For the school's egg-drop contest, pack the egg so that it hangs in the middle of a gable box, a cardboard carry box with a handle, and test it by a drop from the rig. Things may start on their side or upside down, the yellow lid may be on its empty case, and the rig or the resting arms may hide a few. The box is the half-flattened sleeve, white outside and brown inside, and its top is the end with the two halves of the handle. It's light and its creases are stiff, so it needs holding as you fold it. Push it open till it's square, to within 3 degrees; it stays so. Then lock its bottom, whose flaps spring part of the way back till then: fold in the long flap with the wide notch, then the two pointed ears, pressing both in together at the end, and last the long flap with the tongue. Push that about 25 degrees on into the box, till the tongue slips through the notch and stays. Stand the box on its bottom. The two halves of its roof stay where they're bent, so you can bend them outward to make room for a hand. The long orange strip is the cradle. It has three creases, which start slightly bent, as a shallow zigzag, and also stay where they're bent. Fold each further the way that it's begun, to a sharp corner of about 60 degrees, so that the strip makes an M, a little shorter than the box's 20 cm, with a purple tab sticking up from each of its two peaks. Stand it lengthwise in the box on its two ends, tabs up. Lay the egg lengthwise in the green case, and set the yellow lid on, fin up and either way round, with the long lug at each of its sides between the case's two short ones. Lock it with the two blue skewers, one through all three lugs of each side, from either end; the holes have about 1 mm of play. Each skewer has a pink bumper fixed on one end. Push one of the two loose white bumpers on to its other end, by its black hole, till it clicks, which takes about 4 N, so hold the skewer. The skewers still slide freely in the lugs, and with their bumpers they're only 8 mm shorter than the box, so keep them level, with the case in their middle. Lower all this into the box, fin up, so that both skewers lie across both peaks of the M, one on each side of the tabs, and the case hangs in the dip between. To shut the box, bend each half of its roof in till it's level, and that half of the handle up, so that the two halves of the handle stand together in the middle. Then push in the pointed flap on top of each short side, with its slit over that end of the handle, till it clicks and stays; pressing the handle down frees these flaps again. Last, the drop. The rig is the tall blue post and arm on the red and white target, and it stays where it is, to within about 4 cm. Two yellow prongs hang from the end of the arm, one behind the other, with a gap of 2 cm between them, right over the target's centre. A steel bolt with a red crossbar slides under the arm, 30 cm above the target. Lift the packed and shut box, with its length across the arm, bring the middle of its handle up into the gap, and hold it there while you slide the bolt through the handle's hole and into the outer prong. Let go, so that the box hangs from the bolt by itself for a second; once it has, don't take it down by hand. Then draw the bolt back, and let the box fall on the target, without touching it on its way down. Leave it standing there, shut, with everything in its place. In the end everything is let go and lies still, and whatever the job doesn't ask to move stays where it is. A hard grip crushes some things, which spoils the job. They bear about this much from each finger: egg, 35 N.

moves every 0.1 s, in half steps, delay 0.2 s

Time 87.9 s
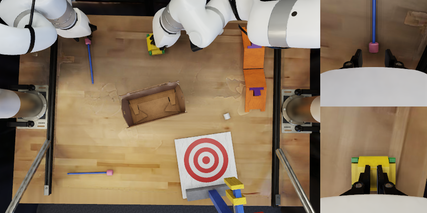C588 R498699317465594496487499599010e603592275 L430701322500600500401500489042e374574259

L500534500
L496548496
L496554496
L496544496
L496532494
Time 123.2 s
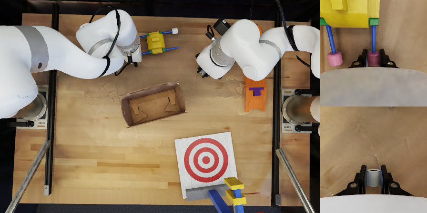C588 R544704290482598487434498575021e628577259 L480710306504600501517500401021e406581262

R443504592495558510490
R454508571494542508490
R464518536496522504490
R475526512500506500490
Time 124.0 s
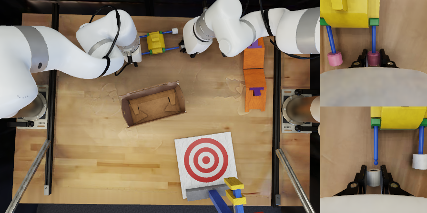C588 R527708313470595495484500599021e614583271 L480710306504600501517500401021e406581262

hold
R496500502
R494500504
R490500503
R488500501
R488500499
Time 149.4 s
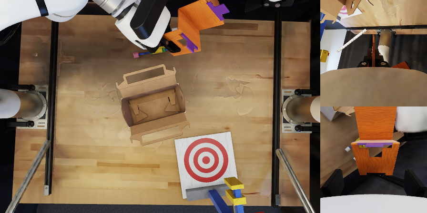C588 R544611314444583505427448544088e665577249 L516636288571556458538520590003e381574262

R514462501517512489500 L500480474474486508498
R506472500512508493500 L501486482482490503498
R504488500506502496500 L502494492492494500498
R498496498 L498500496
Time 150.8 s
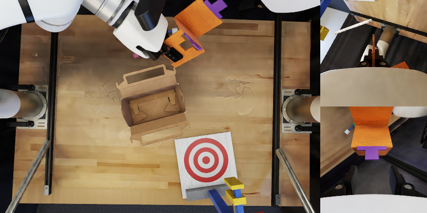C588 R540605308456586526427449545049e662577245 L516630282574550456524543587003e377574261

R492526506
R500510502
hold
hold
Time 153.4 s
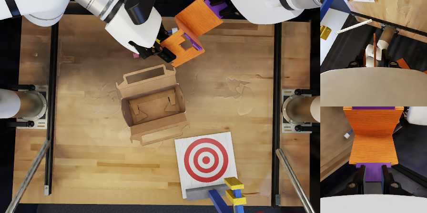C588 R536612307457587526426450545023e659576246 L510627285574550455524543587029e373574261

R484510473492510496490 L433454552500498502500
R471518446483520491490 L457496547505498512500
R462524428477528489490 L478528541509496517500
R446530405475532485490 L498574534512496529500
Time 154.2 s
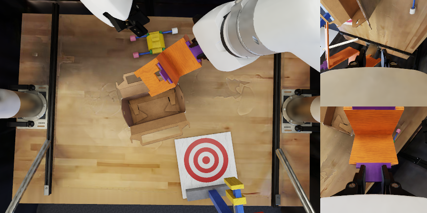C588 R524621282479597513446477581023e641575250 L494636303559573465509537592029e372574261

R444526409485532481490 L516626535521492545500
R458518434487522487490 L516624535523494543500
R469512458492514492490 L516624533523494545500
R485504481498508496490 L516606529520494537500
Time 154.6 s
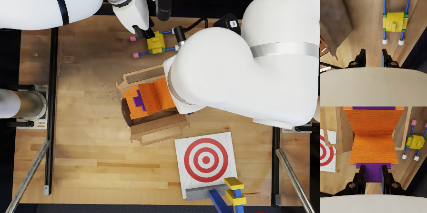C588 R514628261497600503471497596023e621578254 L497663311531593482491521597029e390577264

R494500492 L516590525518494531500
L511564521513496523500
L509548515509498515500
L505520510504498506500
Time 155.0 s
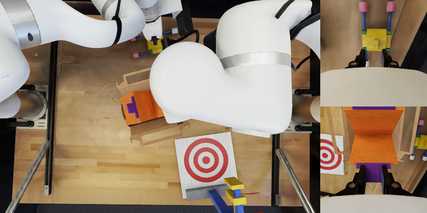C588 R511629258500600500475500597023e615580255 L499684317504600497483504598029e408583267

L502504502
hold
hold
hold
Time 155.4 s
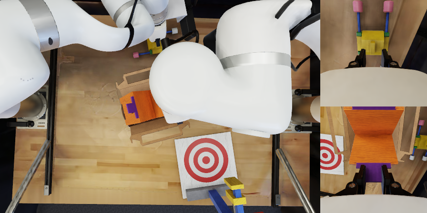C588 R511629258500600500475500597023e615580255 L500689319500600500482500598029e413586268

hold
R500526500 L500506500
R500552500 L500512500
R506584500 L498518498
R506602502 L498522498
R510612501 L500524498
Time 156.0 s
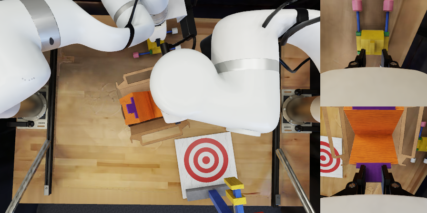C588 R510636257499600501475499597023e616580255 L500690319500600500482500598029e413587268

R512612501 L500526498
R512616499 L498526498500502502500
R510622499 L498526498
R510616499 L498524498
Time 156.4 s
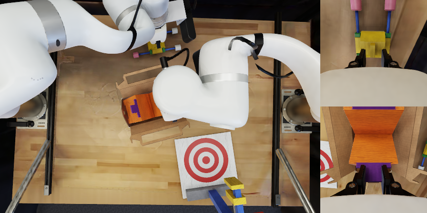C588 R509658257499600501475499597023e616580255 L500694319500600500482500598029e415588268

R510604499 L498522498
R508574500 L498518500
R508552500 L500516500
R502536500 L500512500
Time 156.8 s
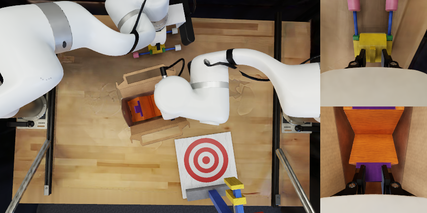C588 R510679258500600501475499597023e613581256 L500699319500600500483500598029e417589269

R504532500 L500510498
R504518500 L500506498
R502506500
hold
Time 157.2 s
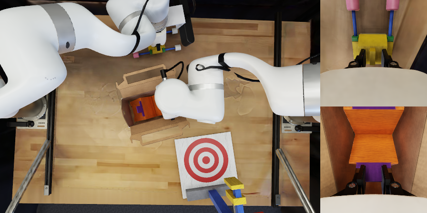C588 R511687258500600501475500597023e610582257 L500701319500600500483500598029e417590269

hold
R500500500500500500514 L500500500500500500471
R500500500500500500511 L500500500500500500471
R500476500500500500509 L500500500500500500482
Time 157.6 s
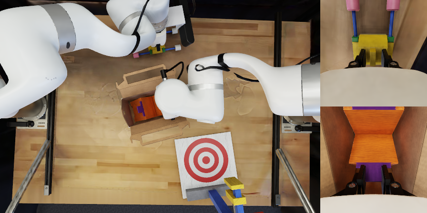C588 R511687258500600501475500597024e610582257 L500701319499600500483500598024e417590269

R500454500 L500500500500500500491
R494418500 L500500500500500500491
R496396500 L500500500500500500491
R494388500
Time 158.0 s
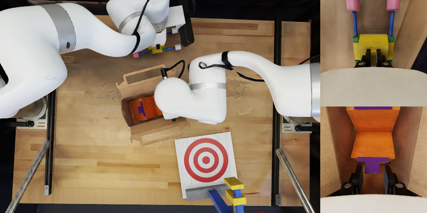C588 R511681257502600500475500597033e612582256 L500701319499600500483500598010e417590269

R496396500500498504500
R520430505500476504500
R543458509498458504500
R577482515500442500500
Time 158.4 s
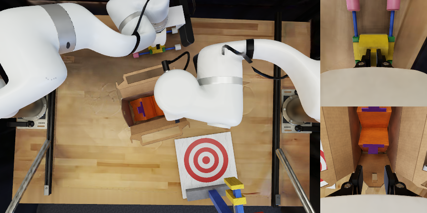C588 R512660258501600501470500596033e619579254 L500701319499600500483500598010e417590269

R595492516502428500500
R607494518500424498500
R613494519500420498500
R613494521500420500500
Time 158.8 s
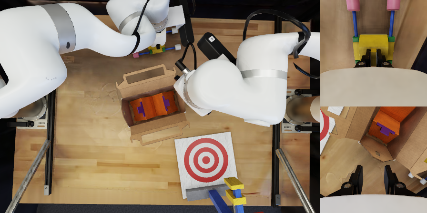C588 R528656260499600500427500568033e634575251 L500701318499600500483500598010e417590269

R613494519500418500500
R611494519500420500500
R609494519500422500500
R593494516500436500500
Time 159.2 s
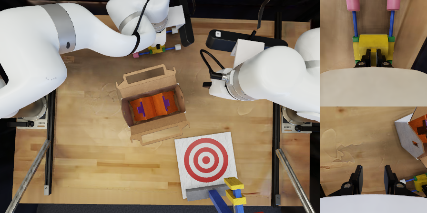C588 R551654264500600500400500508033e656576246 L500701318499600500483500598010e417590269

R575496511500448500500
R555498507500460500500
R540498506498472502500
R522500503498486500500
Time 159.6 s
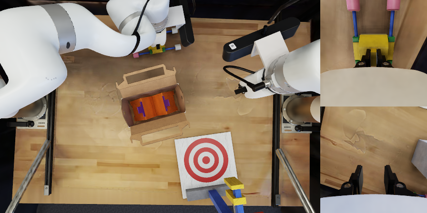C588 R569653268500600500408500460033e673580245 L500701318499600500483500598010e417590269

R506500502
hold
hold
hold
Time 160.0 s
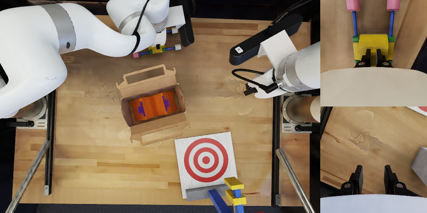C588 R573652268500600499412500452033e677582245 L500701318499600500483500598010e417590269

hold
L500476500
L500450500
L504418500
L506404496
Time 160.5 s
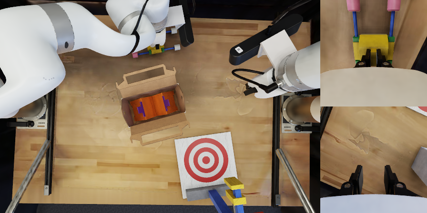C588 R573652268500600499412500452033e677582245 L499699318498600500483500598010e416589269

L507396490
L507394484
L507394480
L507394478
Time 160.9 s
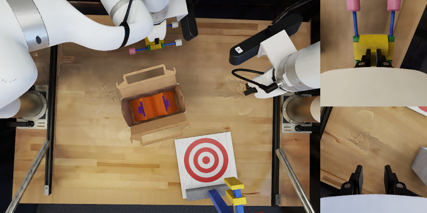C588 R573652268500600499412500452033e677582245 L499680316498600500482500598010e410584267

L507394478502500496491
L509392477
L506396470
L508398465502498496491
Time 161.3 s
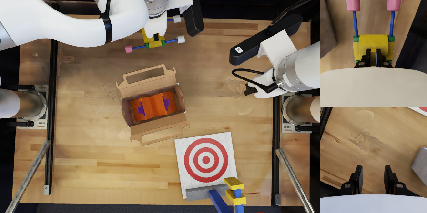C588 R573652268500600499412500452033e677582245 L498658311498600500482500598010e404581265

L507408447
L504418434500500498491
L503442414500500498491
L504462408502498498491
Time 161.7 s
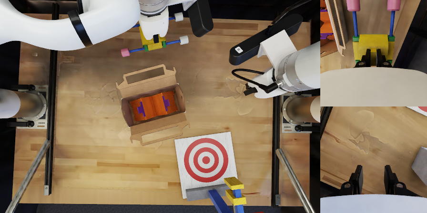C588 R573652268500600499412500452033e677582245 L499639302499600500480500598010e400579263

L500484396
L498498396500498498491
L496508396
L494514398500500500491
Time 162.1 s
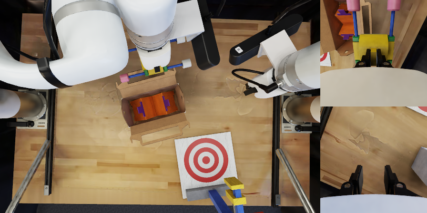C588 R573652268500600499412500452033e677582245 L499633282500600500477500597010e396577260

L496532404
L497544410500500502491
L492562438
L496568464
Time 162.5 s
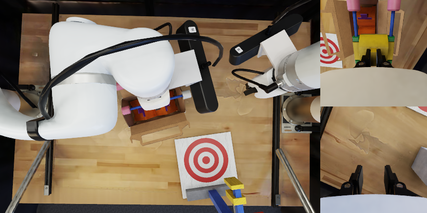C588 R573652268500600499412500452033e677582245 L499638261500600500475500597010e392576257

L493560486
L494546494
L496524500
L498506502
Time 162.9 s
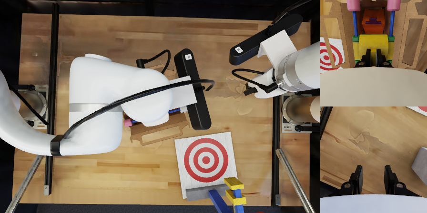C588 R573652268500600499412500452033e677582245 L498650254500600500475500597010e392576256

hold
hold
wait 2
L502512500
L502526500
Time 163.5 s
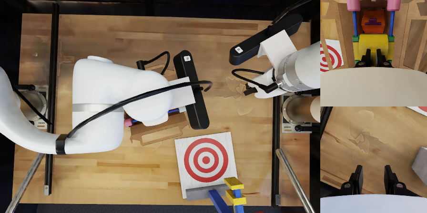C588 R573652268500600499412500452033e677582245 L498652254499600500475499597010e392576256

L498548500
L496562500
L494572500
L494572500
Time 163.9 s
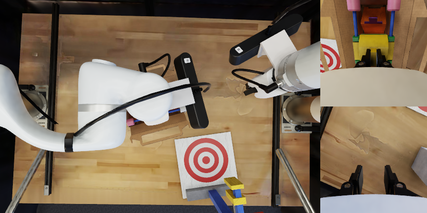C588 R573652268500600499412500452033e677582245 L499659254500600500475500597010e393576256

L494564498
L494554498
L494544498
L494536498
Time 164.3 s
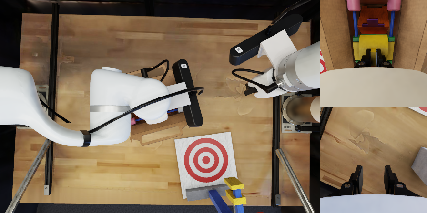C588 R573652268500600499412500452033e677582245 L499672254500600500475500597010e395577256

L496532498
L498530500
L498528500
L498526500
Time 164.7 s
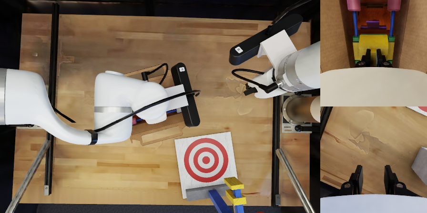C588 R573652268500600499412500452033e677582245 L498679254500600500475500597010e397578256

L498516498
L498506500
hold
hold
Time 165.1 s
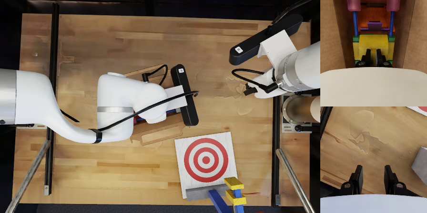C588 R573652268500600499412500452033e677582245 L498683254499600500475499597010e399578256

hold
R500500500500500500489 L500500498500500500514
R500500500500500500488 L500500498500500500513
R500500500500500500492 L500500500500500500510
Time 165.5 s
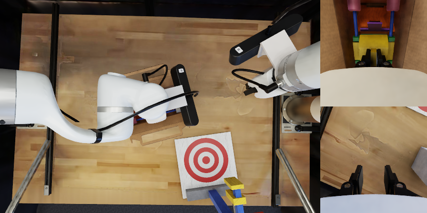C588 R573652268500600499412500452032e677582245 L498683254500600500475499597010e399578256

hold
hold
hold
hold
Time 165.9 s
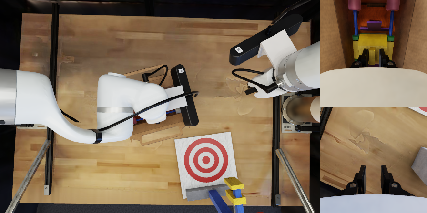C588 R573652268500600499412500452023e677582245 L498683254500600500475499597021e399578256

L500476500
L500452500
L506414500
L504394500
L510392499
L508404500
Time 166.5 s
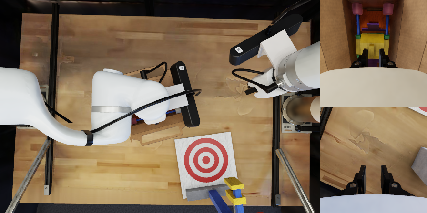C588 R573652268500600499412500452023e677582245 L497672254498600500475499597021e395577256

R480500503494484504500 L513440479513484491500
R458502509488468507500 L520472461527468484500
R429504518483450511500 L517492425535460478500
R405504526477432515500 L521496419542452471500
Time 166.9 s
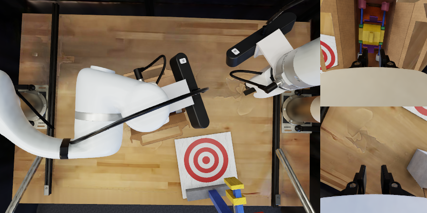C588 R570652269498600497418496443023e675581247 L499656253503600509464493593021e392576255

R445502519486464507500 L510502439525476482500
R433502524487462515500 L512504439523476479500
R447498513489464515500 L512498465521472479500
R435506526487460515500 L513504425526474474500
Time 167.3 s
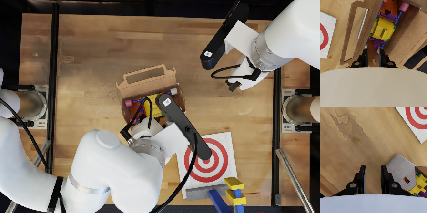C588 R555653272493598482448480417023e661577254 L503655240513592536435481574021e394577250

R399500524480428531500 L526504428539454452500
R430506528489460519500 L514514429520482473500
R430504532491462521500 L512516439520480473500
R445498515489464521500 L514502473516478473500
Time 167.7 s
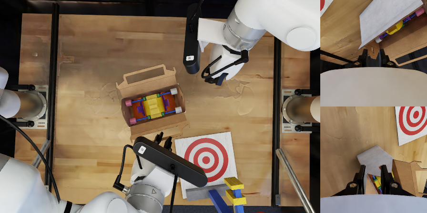C588 R539653275487593466489465407023e645575257 L506656228523577560415486550021e403581242

R432506528493464524500 L505540454509496487500
R445498517493466524500 L507518490507490488500
R430508528493462524500 L502544474509492489500
R396500530487436551500 L506556492507492486500
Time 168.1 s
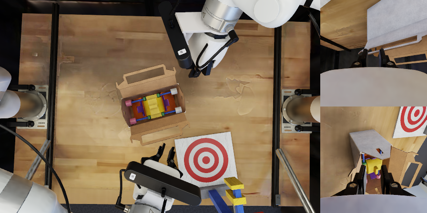C588 R526653279482587454524459412023e628577258 L509659221527566570408496538021e409586236

R378512543489436557500 L494586506
R380516541492440559500 L492554531
R380522537492442563500 L488530537
R408540528493456551500 L493510520
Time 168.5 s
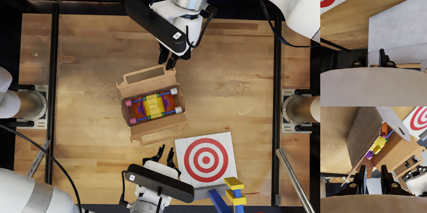C588 R505653284476574437574472439023e606587264 L509671220528562573406501535021e413590232

R431558522496472538500 L496502508
R466570498499486518500
R495584486
R506556470
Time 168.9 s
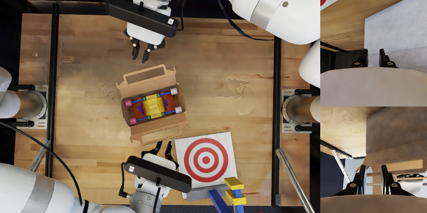C588 R488663289472562427594500465023e591603276 L508674224528561574406500535021e412589234

R512534463
R507510476
R504502492
hold
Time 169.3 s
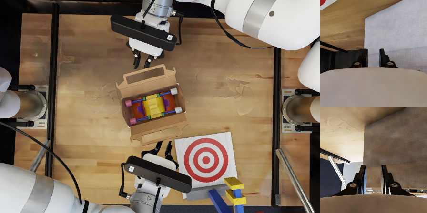C588 R488673284473562427594500465023e590603274 L508674224528561574406500535021e412589234

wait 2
R505500482492500502500 L495500518506500498500
R510500463486500505500 L492500537512500495500
R513500453488500505500 L487500549512500497500
R513498449490500503500 L485498551510500497500
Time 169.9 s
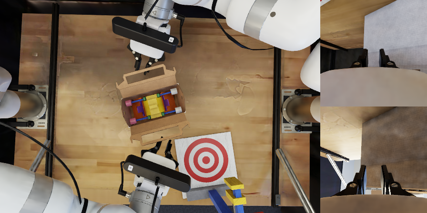C588 R489673281472559424594500465023e591602273 L508673226529559576406501535021e411588234

R513492447498500498500 L485492553502498500500
R515490447506500496500 L485490551492498504500
R507476449506498498500 L493478551492498502500
R499470454506498498500 L499472548494500502500
